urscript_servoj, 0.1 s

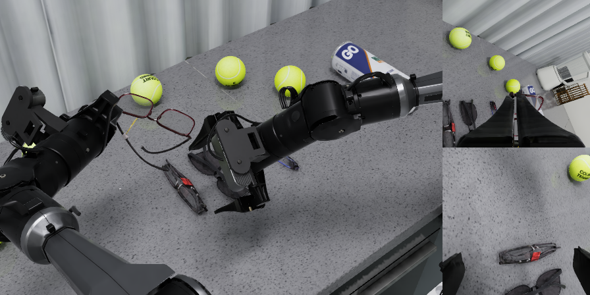R joints 57 91 -76 -22 37 -15, 301 38 127, 57 39 -73, 82 -21 53, 100. L joints 4 88 -70 -85 59 39, 399 140 242, 54 -81 -22, -33 -44 84, 2. Camera -174 404 724, 58 -47 -67, -63 -78 0
servoj([0.9993, 1.5881, -1.3201, -0.3813, 0.6385, -0.2612]) # right
rq_move(0) # right
servoj([0.0785, 1.5413, -1.2141, -1.4761, 1.0224, 0.6877]) # left
rq_move(250) # left

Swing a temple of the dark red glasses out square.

servoj([1.0043, 1.5878, -1.3187, -0.3865, 0.6361, -0.2526]) # right
servoj([0.0806, 1.5436, -1.2105, -1.4787, 1.0328, 0.6949]) # left
rq_move(255) # left
